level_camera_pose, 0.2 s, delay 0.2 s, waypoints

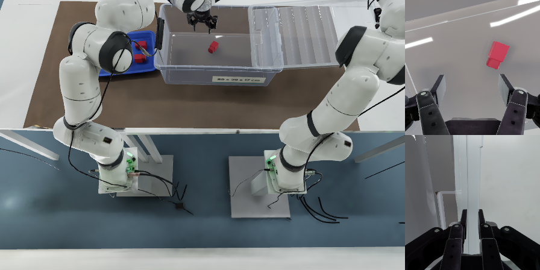R 805 831 847, 9 100 -1, 100 -9 -1, 17. L 9 928 903, 3 99 10, 97 -1 -23, 70. Camera 1070, 1 93 36, 100 -1 0
R701708462509600499600491499017 L502732476503599510597499477070

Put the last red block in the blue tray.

R701708462509600499600491499000 L517759478507599510585500447070
